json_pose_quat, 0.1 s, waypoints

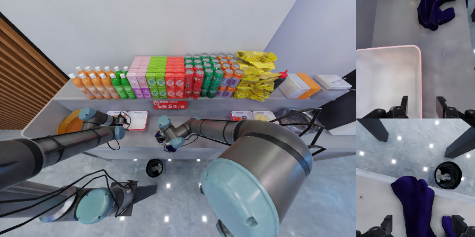R 370 86 89, 0 0 -100, -24 97 0, 87. L 461 421 150, 22 -26 -94, -97 1 -23, 45. Camera 82 4 877, 54 0 -84, 0 -100 0
{"right": {"position": [0.370, 0.086, 0.089], "rotation": [0.000, -0.121, 0.993, 0.001], "gripper": 0.087}, "left": {"position": [0.461, 0.421, 0.150], "rotation": [0.010, 0.684, -0.709, 0.170], "gripper": 0.045}}

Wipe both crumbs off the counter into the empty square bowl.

{"right": {"position": [0.370, 0.090, 0.086], "rotation": [0.006, -0.117, 0.993, 0.002]}, "left": {"position": [0.461, 0.421, 0.148], "rotation": [0.013, 0.686, -0.707, 0.171]}}
